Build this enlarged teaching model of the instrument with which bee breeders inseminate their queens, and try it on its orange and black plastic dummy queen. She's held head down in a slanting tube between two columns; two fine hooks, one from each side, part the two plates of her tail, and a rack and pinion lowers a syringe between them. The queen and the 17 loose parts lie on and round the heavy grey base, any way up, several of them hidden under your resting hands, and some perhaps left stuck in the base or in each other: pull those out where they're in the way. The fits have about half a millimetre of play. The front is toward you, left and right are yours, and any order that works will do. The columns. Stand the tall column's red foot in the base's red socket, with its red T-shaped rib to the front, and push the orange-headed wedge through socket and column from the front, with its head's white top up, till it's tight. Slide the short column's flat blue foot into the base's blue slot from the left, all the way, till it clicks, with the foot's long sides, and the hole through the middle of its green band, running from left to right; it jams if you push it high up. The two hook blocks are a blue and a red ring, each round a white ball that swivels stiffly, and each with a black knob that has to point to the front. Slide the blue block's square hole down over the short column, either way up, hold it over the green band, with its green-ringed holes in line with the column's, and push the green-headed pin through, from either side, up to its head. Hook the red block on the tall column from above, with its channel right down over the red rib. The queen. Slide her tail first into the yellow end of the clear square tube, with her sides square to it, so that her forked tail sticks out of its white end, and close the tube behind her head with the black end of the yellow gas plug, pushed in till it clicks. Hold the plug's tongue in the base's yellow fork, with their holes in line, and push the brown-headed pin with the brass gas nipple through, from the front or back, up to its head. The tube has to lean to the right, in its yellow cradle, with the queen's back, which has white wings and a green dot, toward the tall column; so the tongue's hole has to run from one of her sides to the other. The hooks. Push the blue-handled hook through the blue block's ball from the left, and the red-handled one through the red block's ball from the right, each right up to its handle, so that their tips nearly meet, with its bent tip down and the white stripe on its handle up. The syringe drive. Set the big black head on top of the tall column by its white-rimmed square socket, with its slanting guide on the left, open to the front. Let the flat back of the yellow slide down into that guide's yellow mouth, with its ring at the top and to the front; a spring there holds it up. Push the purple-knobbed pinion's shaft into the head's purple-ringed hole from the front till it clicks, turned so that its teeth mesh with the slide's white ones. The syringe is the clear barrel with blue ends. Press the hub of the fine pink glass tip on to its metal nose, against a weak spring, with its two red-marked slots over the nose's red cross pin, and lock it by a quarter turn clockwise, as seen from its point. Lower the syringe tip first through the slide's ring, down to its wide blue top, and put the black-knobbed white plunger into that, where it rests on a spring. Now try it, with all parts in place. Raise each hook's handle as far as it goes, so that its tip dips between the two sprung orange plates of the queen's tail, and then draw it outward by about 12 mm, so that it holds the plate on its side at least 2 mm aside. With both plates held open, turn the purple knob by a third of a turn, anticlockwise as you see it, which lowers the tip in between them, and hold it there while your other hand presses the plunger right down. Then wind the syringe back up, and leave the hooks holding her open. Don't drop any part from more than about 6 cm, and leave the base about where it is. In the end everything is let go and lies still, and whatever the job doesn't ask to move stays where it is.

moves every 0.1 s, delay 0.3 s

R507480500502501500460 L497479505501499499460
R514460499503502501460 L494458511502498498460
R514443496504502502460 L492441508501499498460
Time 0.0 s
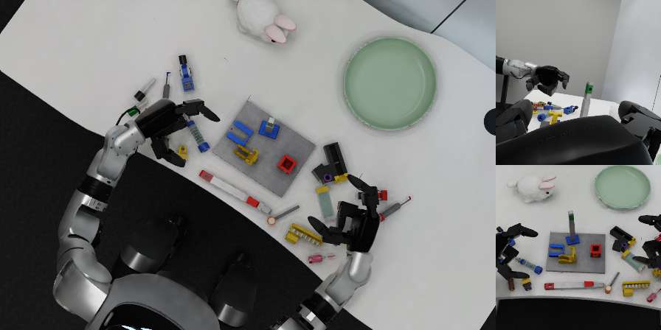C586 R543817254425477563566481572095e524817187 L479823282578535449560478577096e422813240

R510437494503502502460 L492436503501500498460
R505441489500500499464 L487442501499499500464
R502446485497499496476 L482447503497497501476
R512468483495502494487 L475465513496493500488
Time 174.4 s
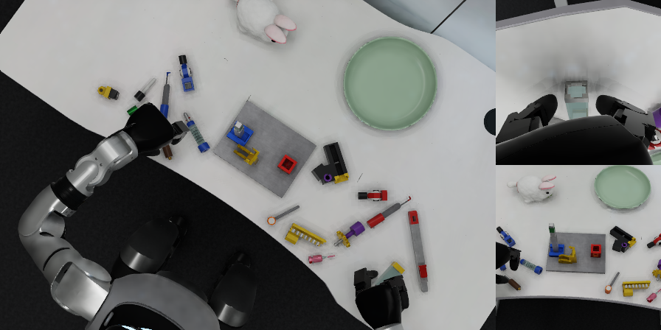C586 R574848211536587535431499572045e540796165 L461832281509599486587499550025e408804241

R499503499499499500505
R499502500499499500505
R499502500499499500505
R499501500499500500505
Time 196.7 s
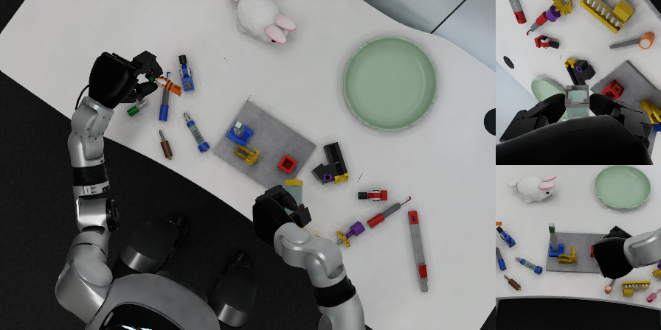C586 R523812250555570547422562498024e543783200 L463806310569568525541435564018e433812245

R489470501509480464490 L560478464526522478490e513499500
R489469502510481464490 L555481457524523476490
R488467502512481464490 L545483451520524474490
R487466502513482464490 L537484449516524474490
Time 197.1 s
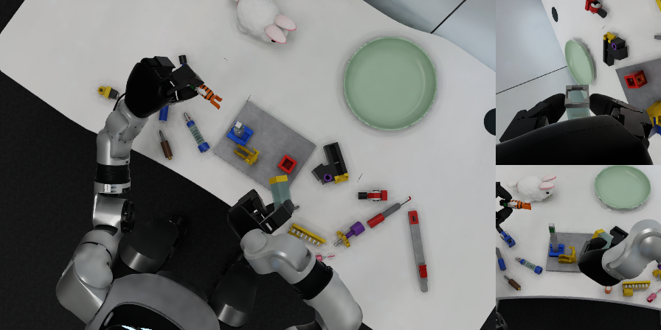C586 R518800251564538567457590490024e539773207 L485795302587543525535411530018e440812245

R491479501508488476490 L525486453511522476490
R496492500503494488490 L516488458508520478490
R499500501500499496490 L508491475505512486490
R499499501e498493500 L504492488503506493490
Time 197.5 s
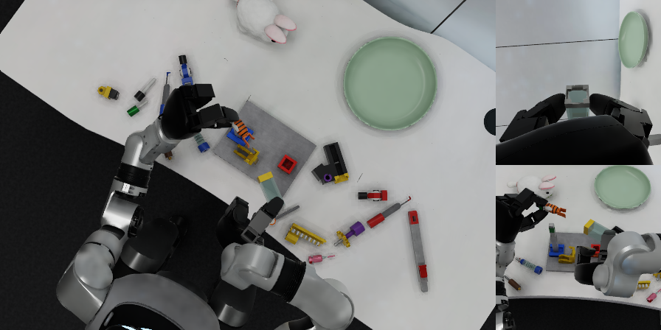C586 R514789252557502582497600500024e536764211 L499792285599512505512401506018e443812244

R499498502e498493500 L502492496502502496490
R498498502 L501492498502501497490
R499499502 L501492498502501497490
R500498501 L501492499502501497490
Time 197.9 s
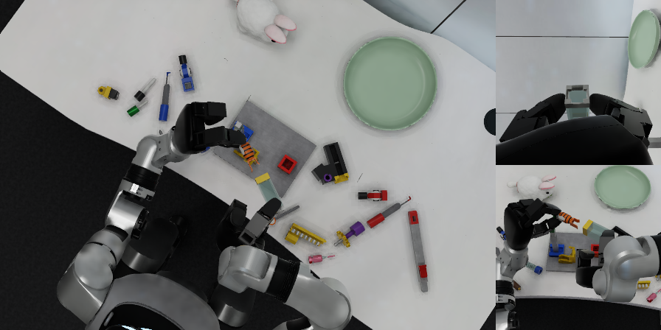C586 R514789251556502583499600498024e535762212 L500791279600502495502400503018e445812244

R500498501 L500494499
L500497499
hold
hold
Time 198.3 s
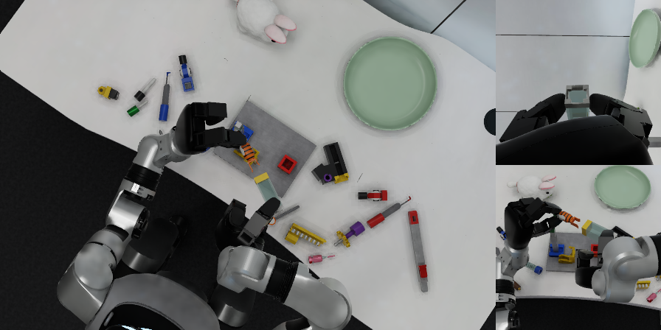C586 R514789252556501583500600499024e534761212 L501790279600500494500400501018e445812244

hold
L502502502497499499490
L503505503494499498490
L504504500495499498490
L504502497497500499490
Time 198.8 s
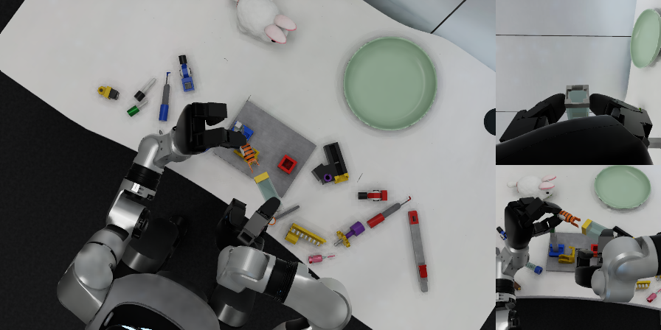C586 R514789252556500583500600500024e534761212 L501789279600499494499400501018e446812244

L503501494
L503500492
L503500492
L503499492
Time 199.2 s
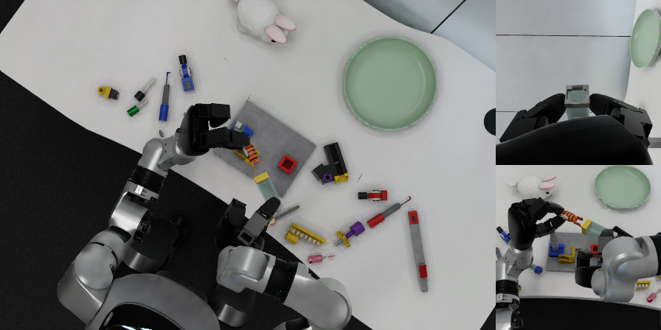C586 R514789252556500583500600499024e534761212 L502790278600497495498400506018e447812243

L501500493
L499500494
L500500493
L502500491
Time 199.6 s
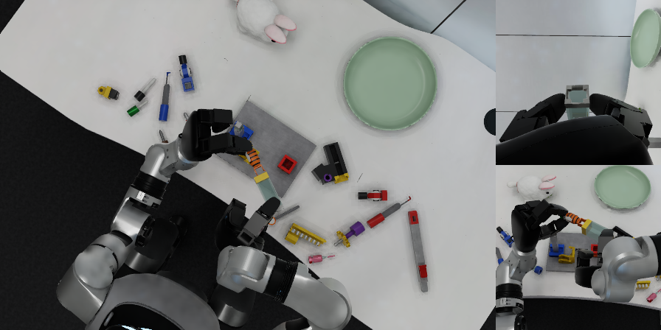C586 R514789252556500583500600499024e534761212 L503790276600497495497400506018e447814240

L503501492
L504500491
L505500490
L505501492
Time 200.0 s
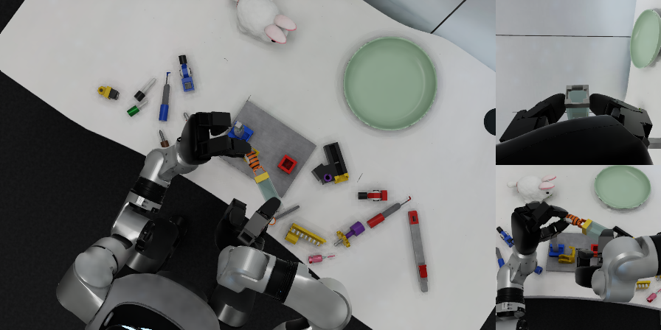C586 R514789252556500583500600499024e534761212 L502790275600497498497400506018e448815238

L504502495
L503502496
L502502497
L501502496
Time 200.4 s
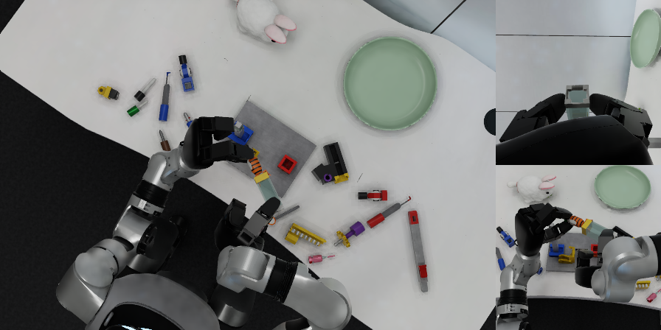C586 R514789252556500583500600499024e534761212 L504790273600497496497400506018e448815237

L502502497
L502502497
L502503497
L502502497
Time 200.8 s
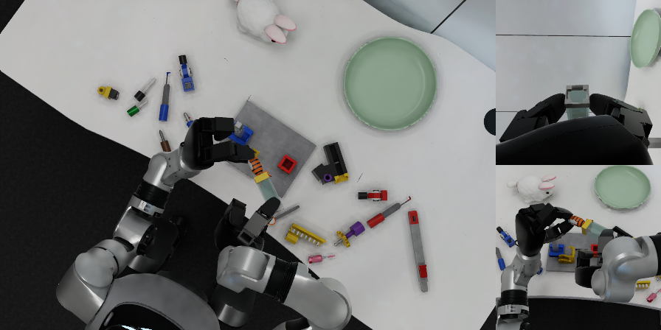C586 R514789252556500583500600499024e534761212 L504790273600497496497400506018e448815237

L502502497
L501502497
L501501498
L501501498
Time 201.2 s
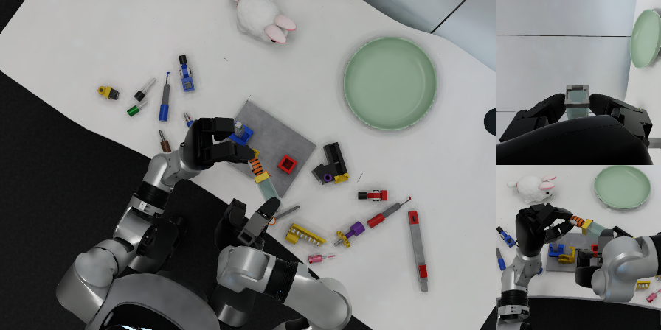C586 R514789252556501583500600499024e534761212 L504790272600496497496400506018e448816237

L501500498
hold
hold
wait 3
L501499500
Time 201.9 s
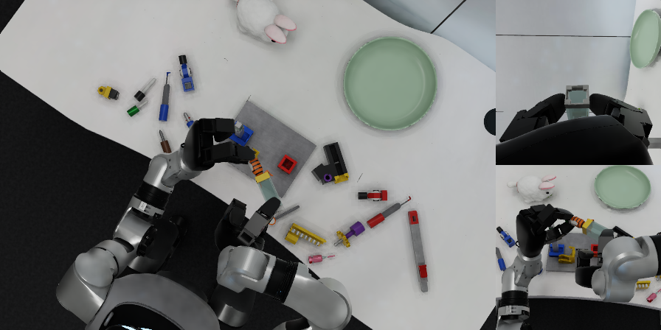C586 R514789252556501583500600499024e534761212 L504790272600497496497400506018e448816236

L502499496
Re501501500 L502499496e499501498
L503499493
Re501501500 L503499494e498501499
L503498492
L504498490
Re501500499 L503498491e499502497
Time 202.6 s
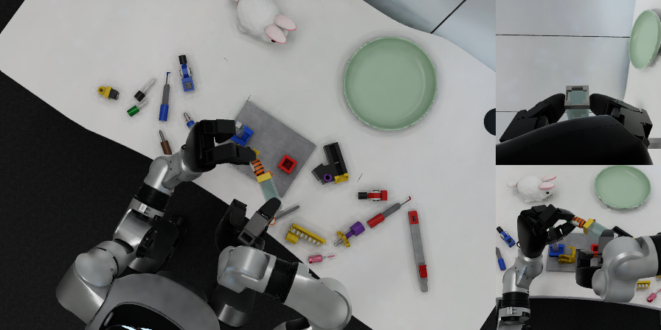C586 R514789252556501583500600499024e534761212 L505790272600497498497400507018e448816236

L504498490
L505498488502503499490
Re500500500 L504498489502503499490e499501498
L505497488502503499490
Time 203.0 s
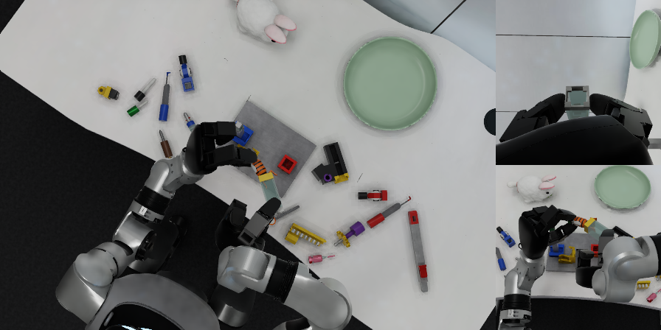C586 R514789252556501583500600499024e534761212 L505790271600498499498400507018e448817235

L505497487502504499490
L504497488501504499490
L504497489502504499490
L503497490502504499490
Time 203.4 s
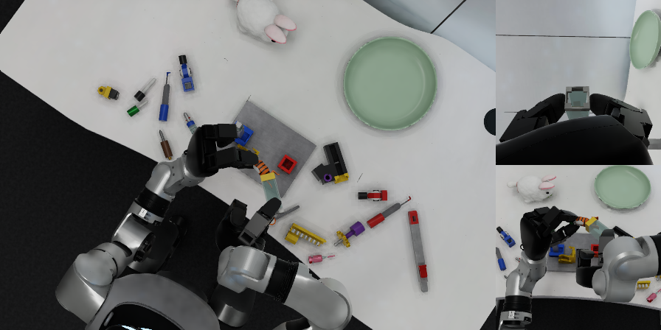C586 R514789252556501583500600499024e534761212 L506791270600497501497400507018e447817234

L503497491502504499490
L502498491502504499490
L502498492501504499490
L502498493501503499490
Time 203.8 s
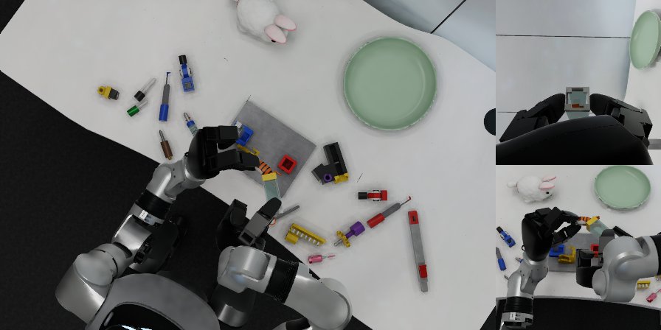C586 R514789252556501583500600499024e534761212 L506790269600497500497400507018e447817234

L502498493501503499490
L502498493501503499490
L502498494502503499490
L502498494502503499490
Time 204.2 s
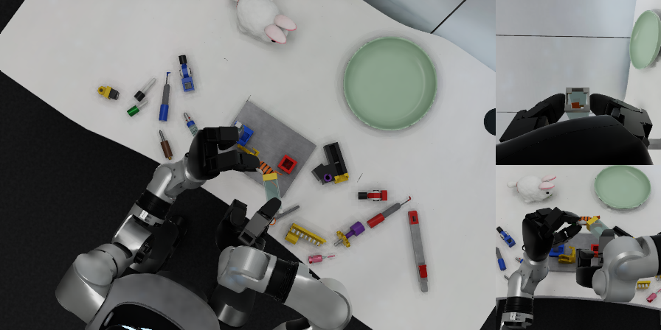C586 R514789252556501583500600499024e534761212 L506790269600497499497400507018e448817233

L502498494501503500490
L502498494501503500490
L502498494501503500490
L501498494501503499490
L501498494501503499490
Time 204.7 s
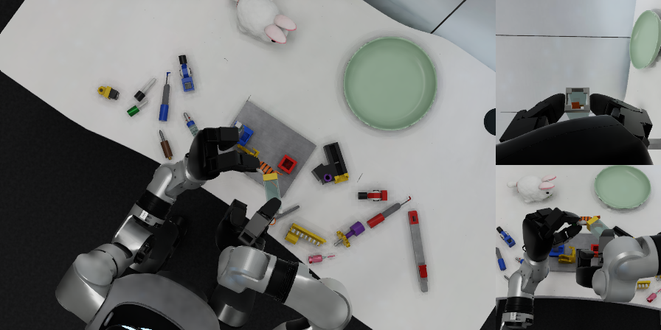C586 R514789252556501583500600499024e534761212 L507790269600497499497400507018e448817234

L501498494501503499490
L501498494501503499490
L501498494501503499490
L500498498501503499490
L498499501501504499490
L497499504500504499490
L495500507500503499490
L495499510
L494500512499501498490
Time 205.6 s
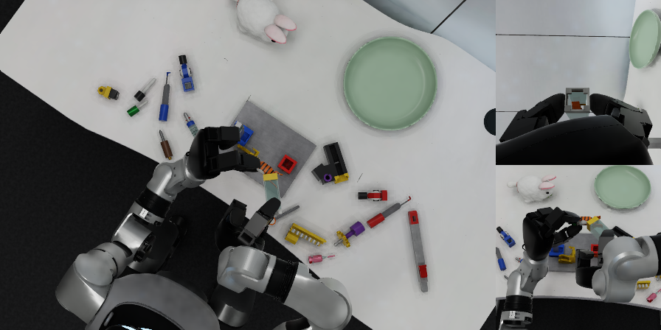C586 R514789252556501583500600498024e534761212 L506790269600498496498400506018e447817235

L493500515
L492500516497499498490
L490499520497497498490
L489499522498496498490
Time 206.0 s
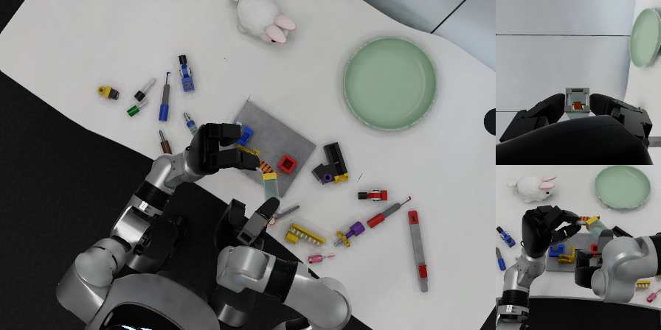C586 R514789252556501583500600500023e534761212 L506791269599498490498400505018e447815238

L488498523498496498490
L489498522498495498490
L490497521498495497490
L490497520498495497490
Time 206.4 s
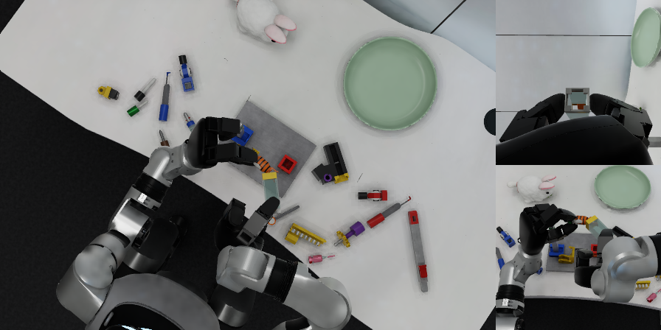C586 R514789252556500583500600500023e534761212 L505792273599499488499400505018e446813242

L490497519499495498490
L490498519499495498490
L491497518499495498490
L492497515499495498490
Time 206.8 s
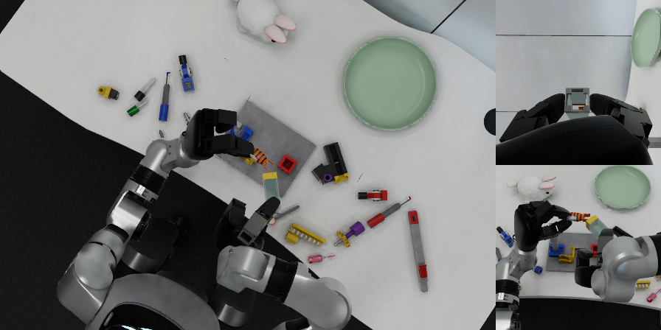C586 R514788252556500583500600500023e534761212 L504792276599498488499400506018e446811245

L493496512499495498490
L494495512499495498490
L494495512499495498490
L493495512499495497490
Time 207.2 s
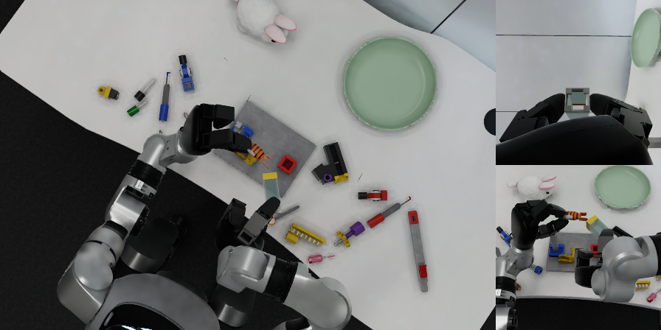C586 R514789252556500583500600500023e534761212 L503792277599499488499400507018e445810246

L495495509499495497490
L497497506500497498490
L498497503
hold
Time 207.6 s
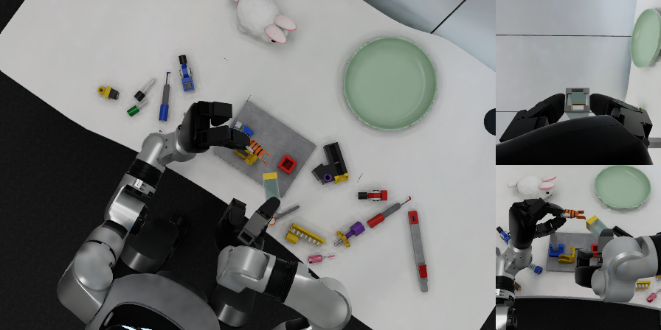C586 R514789252556500583500600500023e534761212 L502792279600497491498400507018e445810247

hold
hold
R492500492499494509490 L500475503499502501490
R484500484498489517490 L500449507498505502490
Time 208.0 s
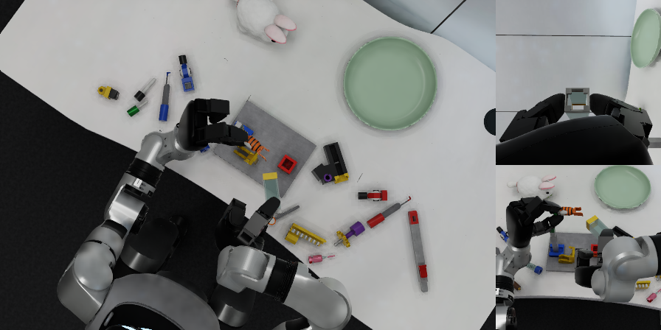C586 R514789252556500583500600500023e535762211 L501791280600496492497400507018e445809247

R478499475498483522490 L498435496494515504490
R474498471499480523490 L498439481490524507490
R482497480500486515490 L498475472490530509490
R489496491501493507490 L501507470493533510490
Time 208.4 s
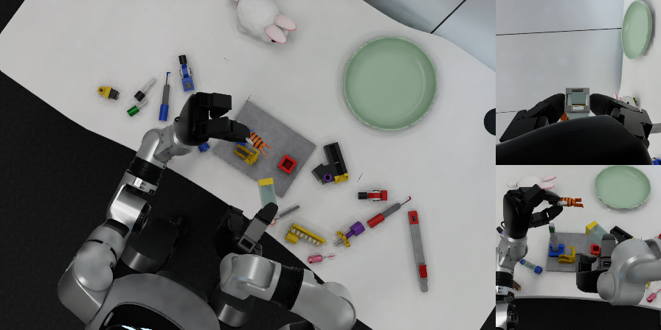C586 R511789247547511588485599496023e537764208 L502778281599501486502400509018e446808248

R496498498 L497535477496527510490
L492544484497521508490
L486541490499513505490
L484538493499510504490
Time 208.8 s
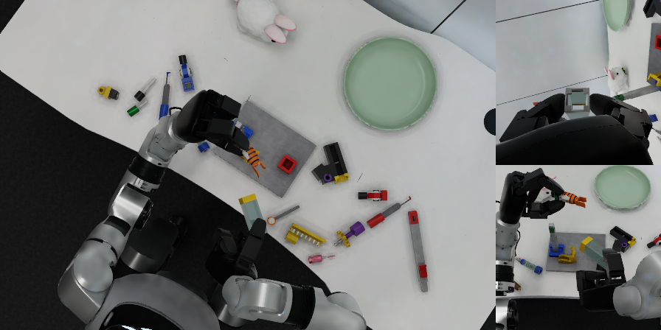C586 R507789242535516592473596494023e541767205 L502776272587509452519403515018e447807250

L488522495500505502490
L494511498
L499502499
hold
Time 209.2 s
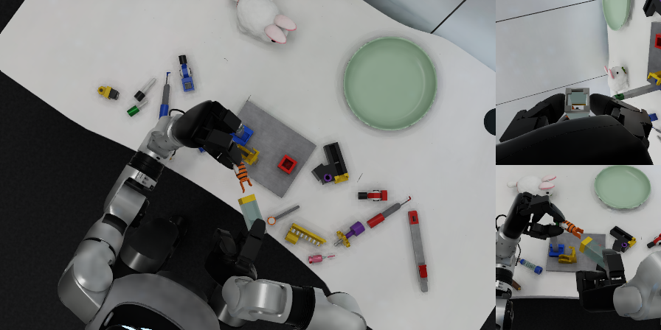C586 R506788242535516592473596494023e541767205 L497789269579513440526404514018e446806250

hold
hold
L501501499501501501490
L503502497502502502490
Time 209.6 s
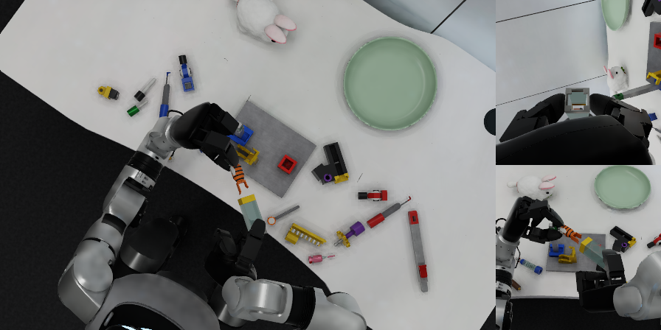C586 R506789242535516592472596494023e541767205 L497789269579513440526404513018e445806250

L503501496
L503500496
L503500495
L503501495
L501500496
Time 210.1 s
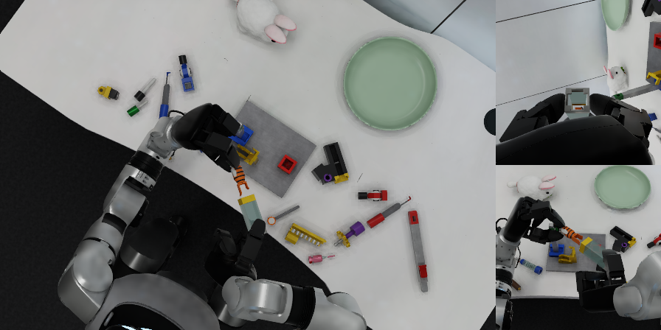C586 R506789242535516592472596494023e541767205 L497789268578515439527405511018e445806250

L500500497
L499499497
L498500497
L499500496
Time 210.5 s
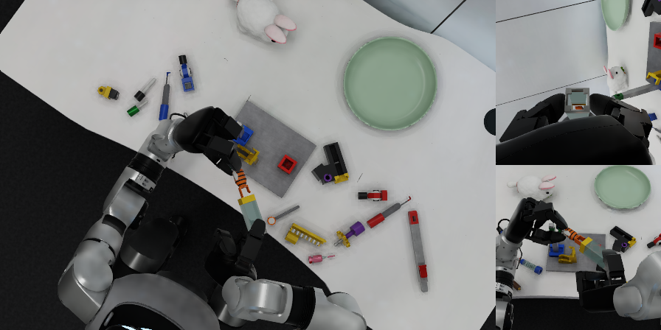C586 R506789242535516592472596494023e541767205 L498789267578516439528405511018e445807249

L501499495
L502499494
L502500494
L502501495
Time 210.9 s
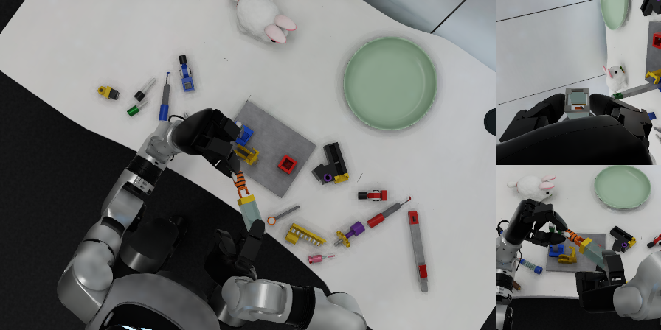C586 R506789242534517592472596493023e541767205 L497790266578516439528405512018e444809248

L502501496
L503500495
L503500495
L502500495
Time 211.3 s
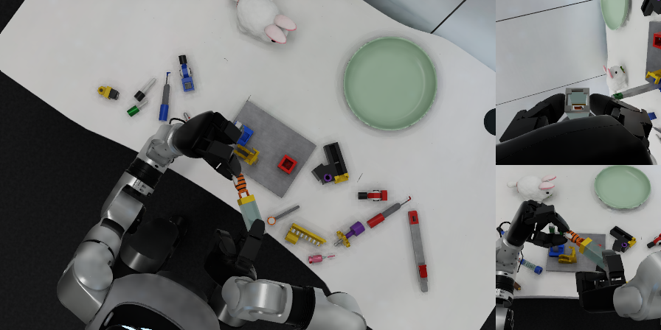C586 R506789242534516592472596493023e541767205 L498789265578515440528405512018e444809247

L502500495
L501500495
L501500495
L501500495
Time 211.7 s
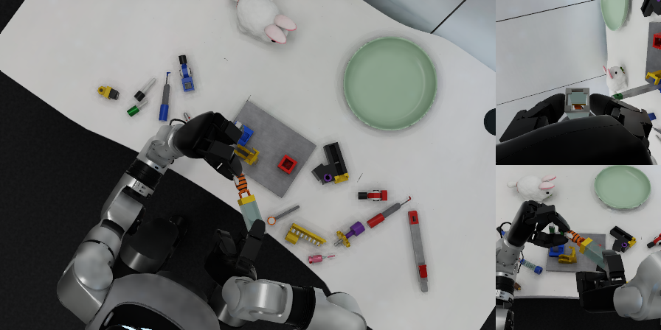C586 R506789242535517592472596493023e541767205 L498790265579515440528405513018e444810247

L501500496
L501499497
L501499497
L501499497
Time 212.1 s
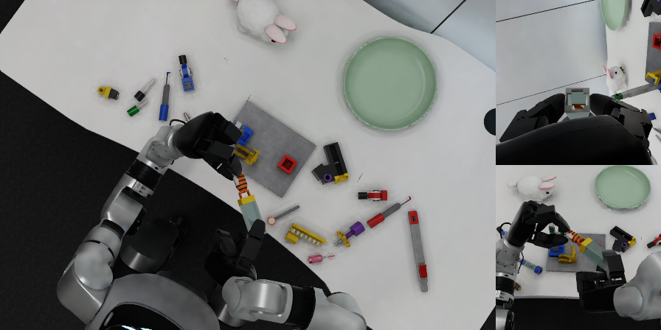C586 R506789242535517592472596493023e541767205 L498790265579515440528405513018e444810247

L501499498
L500499498
L500499498
L501499498
L501500498
L501500498
L501499498
L501499498
L501499498
L500499500
L500499502
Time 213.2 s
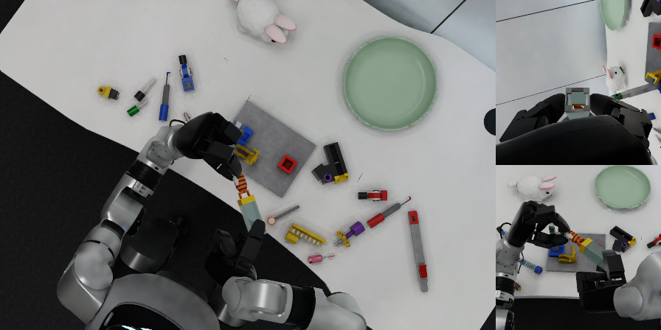C586 R506789242534517592472596493023e541767205 L498789265579515440528405513018e444810247

L500500503
L499499504
L500500504
L500500504
L501501503
L501501501
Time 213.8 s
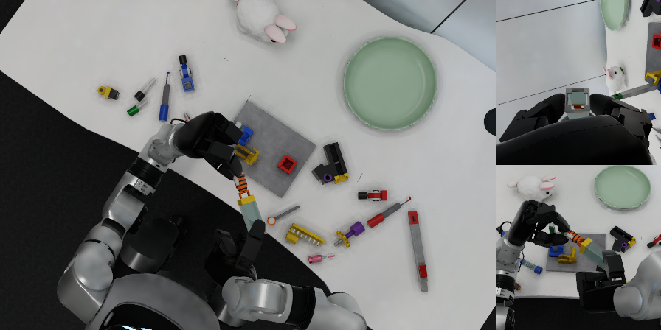C586 R506789242535517592472596493023e541767205 L498789265578515439527404510018e444809248

L501501500
L502500498
L501500498
L500500498
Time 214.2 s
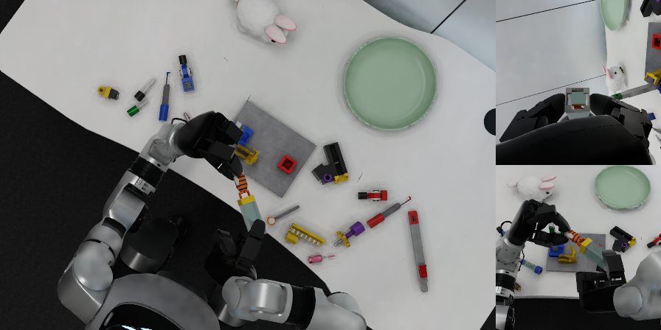C586 R506789242535517592472596493023e541767205 L498789265578515439527404511018e445809248

L499499498
L499499498
L500499496
L501499495
